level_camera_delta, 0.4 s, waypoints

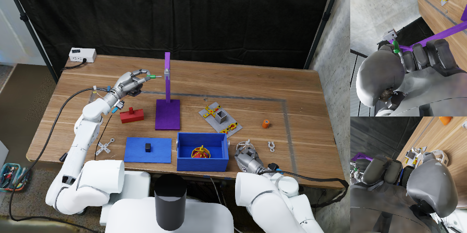R 338 1206 700, 20 41 89, 98 -1 -22, 36, tips 9 -137 240, 13 -185 243, 17 -136 140, 37 -141 133, 51 -143 120. L -100 967 921, 99 -16 5, 0 33 94, 13, tips -33 151 235, -32 172 235, -8 145 143, 13 145 141, 30 153 122. Camera 1292, 1 81 59, 100 -1 0

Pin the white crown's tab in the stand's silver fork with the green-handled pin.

R508511536500500500502i500500500 L500500500500500500487t500500500i500500500r500500500
